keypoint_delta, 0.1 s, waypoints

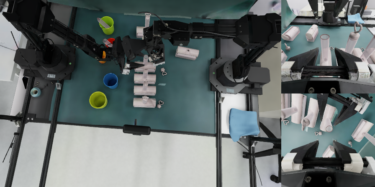R 58 697 320, -1 100 7, -30 -7 95, 37. L 16 777 322, 98 20 -6, -6 -1 -100, 42. Camera 901, 1 98 20, 100 -1 0

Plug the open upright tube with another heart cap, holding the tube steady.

R513502490509501506486497506 L512498500500498496501497505
